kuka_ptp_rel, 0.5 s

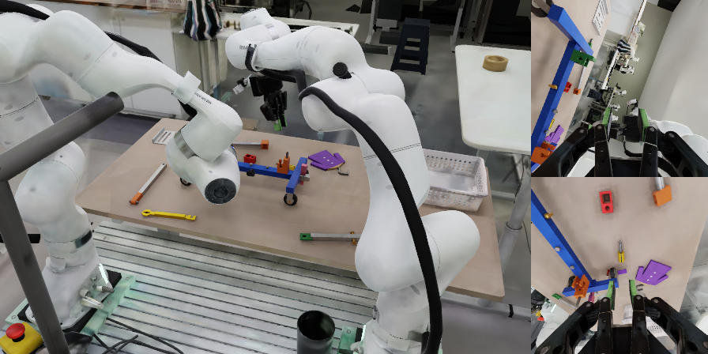R joints 42 36 -1 -64 -9 88 -35, 535 8 154, -5 -26 -97, 98 -19 0, 22. L joints -68 -12 -9 -150 77 88 116, 332 131 216, 91 39 -10, -3 33 94, 40. Camera -731 -326 829, 80 24 -55, 29 -96 0

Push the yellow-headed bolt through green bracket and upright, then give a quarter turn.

R: PTP_REL {A1 -0.15, A2 0.49, A3 0.08, A4 -5.83, A5 -0.10, A6 6.29, A7 0.93}
R: GRIP(22.7)
L: GRIP(39.0)
